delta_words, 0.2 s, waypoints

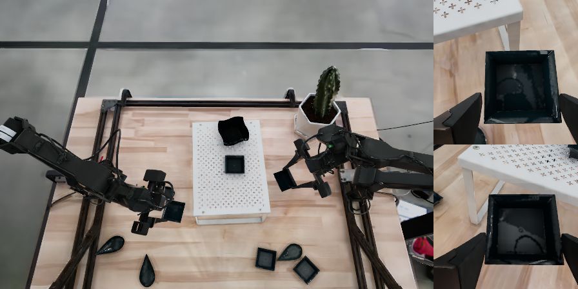R 232 887 307, -79 56 -24, -38 -13 92, 60. L -151 894 208, 61 79 -8, -21 7 -97, 60. Camera 1040, 0 90 43, 100 0 0

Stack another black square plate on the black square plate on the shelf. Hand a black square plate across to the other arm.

R left 5 up 12 away 3 cw 1 tipleft 1 close 10 L right 1 up 10 away 7 tipaway 1 close 11
